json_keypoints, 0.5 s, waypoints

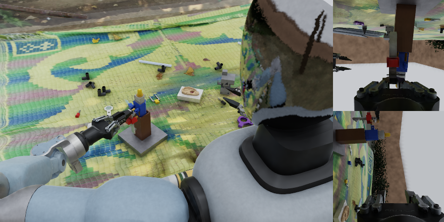R 478 -189 227, 83 56 5, -1 -8 100, 41. L 534 144 190, 42 -90 3, 90 42 -6, 16. Camera -243 272 883, 71 -24 -66, -32 -95 0
{"right": {"points": [378.6, -256.3, 220.8, 478.3, -186.9, 196.3, 477.8, -191.7, 257.3]}, "left": {"points": [483.2, 252.3, 186.8, 550.3, 151.3, 188.9, 517.9, 136.1, 191.2]}}

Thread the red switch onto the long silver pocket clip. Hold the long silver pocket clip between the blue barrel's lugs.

{"right": {"points": [378.5, -256.0, 221.0, 478.1, -186.7, 196.0, 477.8, -191.5, 257.6]}, "left": {"points": [497.6, 260.6, 184.0, 557.9, 156.4, 184.8, 539.8, 147.8, 185.2]}}
